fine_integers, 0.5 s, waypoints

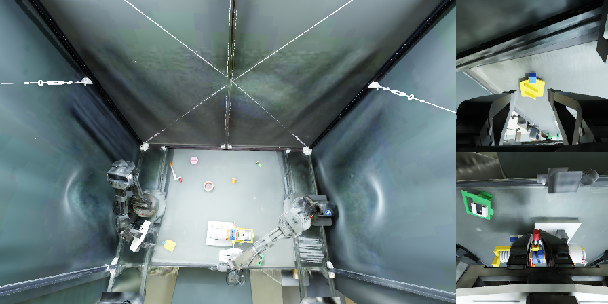R -232 -50 90, 17 3 -99, 3 100 3, 12. L -188 385 67, -17 -47 -87, 94 -35 0, 38. Camera -196 16 1252, 43 -2 -90, 1 -100 3
-23249,-4962,8984,527,29733,453,1186,-18796,38491,6727,22807,15829,-6077,3831

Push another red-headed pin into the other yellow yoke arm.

-22608,-5010,9008,528,29742,499,0,-18824,38492,6745,22816,15822,-6094,3890
